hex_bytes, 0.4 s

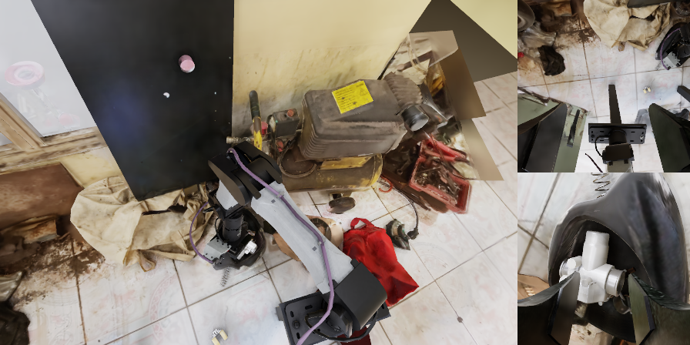R 57 933 218, 3 92 -40, -83 24 50, 51. L -332 245 145, -13 88 45, 96 0 28, 87. Camera 1014, 13 87 47, 99 -14 0

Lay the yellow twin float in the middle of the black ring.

9F57AD7817848AC704684800800800800800800000
